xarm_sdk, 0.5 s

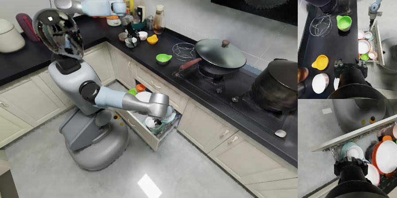R 328 -379 245, -4 25 -97, 40 89 21, 20. L 575 106 718, 25 -28 -93, -97 -1 -26, 66. Camera -108 -725 1334, 43 43 -79, 72 -70 1
right.set_servo_cartesian([327.9, -378.9, 244.5, 167.8, -7.8, 157.3])
right.set_gripper_position(164)
left.set_servo_cartesian([575.1, 105.7, 717.7, -164.4, -15.8, -93.6])
left.set_gripper_position(539)

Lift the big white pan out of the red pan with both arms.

right.set_servo_cartesian([335.5, -364.3, 260.4, 168.3, -4.2, 158.2])
right.set_gripper_position(166)
left.set_servo_cartesian([506.8, 94.5, 715.1, -164.3, -15.4, -98.1])
left.set_gripper_position(543)
